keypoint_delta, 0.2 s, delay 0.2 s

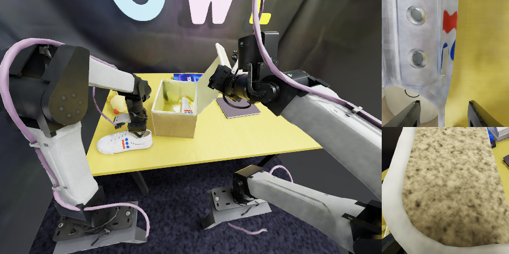R 116 238 418, -21 47 86, 90 44 -2, 55. L -191 497 393, -7 100 -1, -14 0 99, 36. Camera 549, 6 75 66, 100 -8 0

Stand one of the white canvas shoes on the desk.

R500500500496498500504501500 L501509501499501492498499501
